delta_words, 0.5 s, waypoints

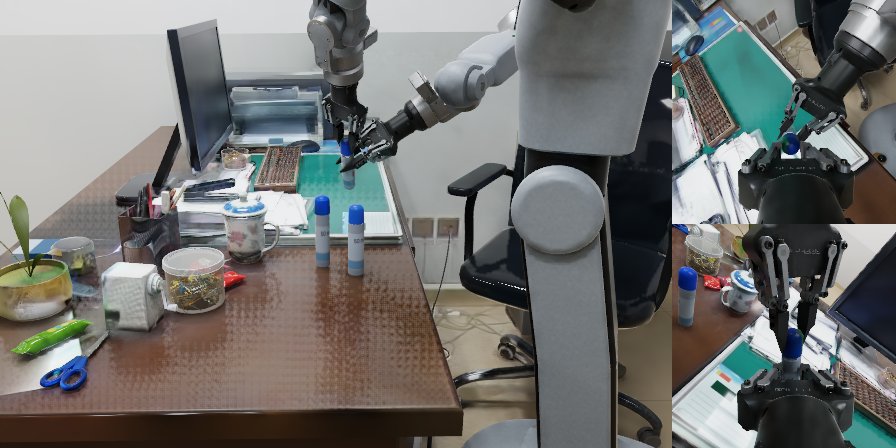R 11 354 1359, -83 55 -3, -34 -47 81, 24. L 20 307 1337, 5 86 51, 80 27 -54, 27. Camera 488, 0 34 94, 100 1 0

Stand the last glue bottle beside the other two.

R up 3 near 4 tipnear 1 ccw 1 close 24 L down 2 near 1 tipaway 3 cw 52 tipleft 31 close 27
